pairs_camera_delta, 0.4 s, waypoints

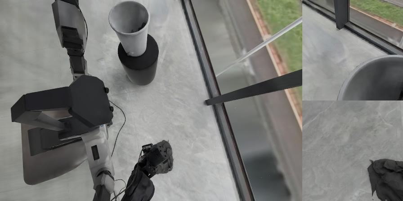R 11 270 574, 24 9 97, 28 95 -16, 54. L -213 -497 492, 40 -42 81, 82 57 -11, 45. Camera 1205, 0 -17 -99

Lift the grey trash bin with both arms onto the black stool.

done
